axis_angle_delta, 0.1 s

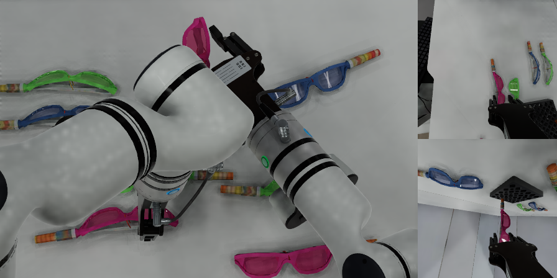R 522 13 135, 90 40 -17, -43 89 -14, 40. L 375 101 25, 9 17 -98, 99 -8 7, 41. Camera 105 61 788, 42 -6 -91, -13 -99 0

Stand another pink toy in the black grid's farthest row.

right position: -1.4 -0.8 0.1; rotation: -0.37 -0.93 -0.04 0.3; gripper: 4.0
left position: -0.1 0.1 -0.8; rotation: 0.27 0.59 0.76 0.3; gripper: 4.0
